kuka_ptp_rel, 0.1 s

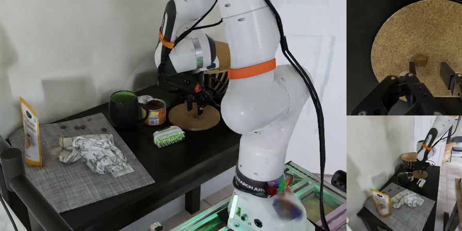R joints 5 24 -24 -135 8 161 53, 482 -201 35, 2 -12 -99, 98 22 -1, 41. Camera -604 737 865, 68 -53 -51, -61 -79 0

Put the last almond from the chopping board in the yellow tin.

PTP_REL {A1 -0.30, A2 0.47, A3 0.36, A4 0.13, A5 0.30, A6 0.37, A7 -0.16}
GRIP(40.7)
